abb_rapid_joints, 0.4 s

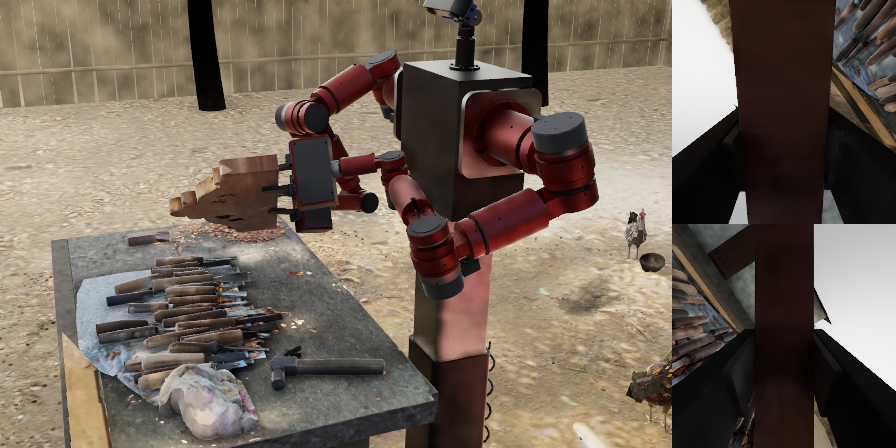R joints -23 108 93 94 6 -126 -67, 413 -169 259, 98 15 16, -6 -52 85, 32. L joints 19 93 -1 -99 5 76 37, 477 15 375, 88 -43 -20, 6 52 -85, 32. Camera 910 1612 876, -33 -88 -34, -94 35 0
T_ROB_R: MoveAbsJ [-22.9,107.9,93.4,93.9,5.6,-126.2,-67.5], vmax, fine, tool0;
T_ROB_R: g_MoveTo 32.5;
T_ROB_L: MoveAbsJ [19.0,93.1,-1.2,-99.0,5.3,76.4,37.4], vmax, fine, tool0;
T_ROB_L: g_MoveTo 32.5;

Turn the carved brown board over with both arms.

T_ROB_R: MoveAbsJ [-21.2,107.1,95.7,94.5,5.0,-125.4,-65.6], vmax, fine, tool0;
T_ROB_R: g_MoveTo 0.0;
T_ROB_L: MoveAbsJ [13.8,95.3,-3.4,-96.7,-2.3,76.7,42.3], vmax, fine, tool0;
T_ROB_L: g_MoveTo 0.0;
